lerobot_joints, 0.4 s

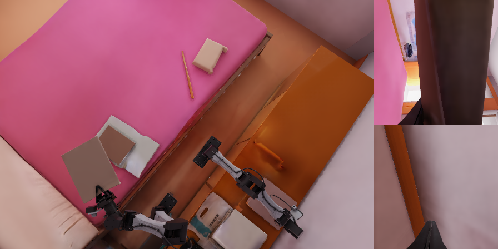R joints 174 147 128 -34 -9 -84, -634 -189 404, -59 -10 -80, -80 19 57, 0. L joints 31 57 29 32 49 -94, 326 274 653, 94 -32 4, -4 2 100, 21. Camera 56 -87 1728, 12 -15 -98, -79 -62 0
{"right_j1.pos": 173.9, "right_j2.pos": 147.4, "right_j3.pos": 127.5, "right_j4.pos": -34.1, "right_j5.pos": -9.2, "right_j6.pos": -84.4, "right_grip.pos": 0, "left_j1.pos": 30.9, "left_j2.pos": 56.7, "left_j3.pos": 28.6, "left_j4.pos": 31.9, "left_j5.pos": 49.5, "left_j6.pos": -93.5, "left_grip.pos": 21}

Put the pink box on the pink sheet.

{"right_j1.pos": 177.0, "right_j2.pos": 152.4, "right_j3.pos": 132.7, "right_j4.pos": -29.8, "right_j5.pos": -9.6, "right_j6.pos": -86.1, "right_grip.pos": 0, "left_j1.pos": 30.9, "left_j2.pos": 56.7, "left_j3.pos": 28.6, "left_j4.pos": 31.9, "left_j5.pos": 49.5, "left_j6.pos": -93.5, "left_grip.pos": 0}
